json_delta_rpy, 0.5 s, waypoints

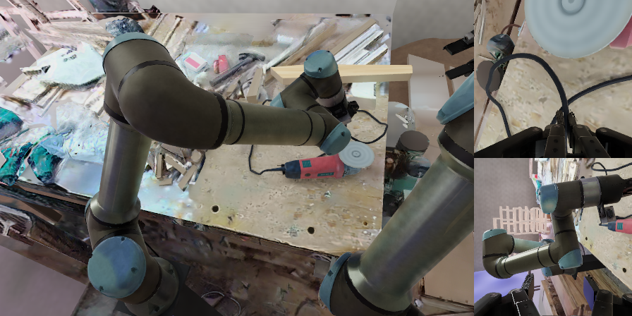R 489 -298 423, -35 87 -34, 9 -33 -94, 61. L 617 -130 80, 24 -28 -93, -41 84 -36, 6. Camera -75 -83 810, 54 28 -79, 28 -95 -15

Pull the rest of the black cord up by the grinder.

{"right": {"position": {"x": 0.0, "y": -0.1, "z": 0.3}}, "left": {"position": {"x": -50.3, "y": 62.1, "z": -43.1}, "rotation": {"roll": -2.0, "pitch": 2.3, "yaw": 5.0}, "grip": 0.00}}
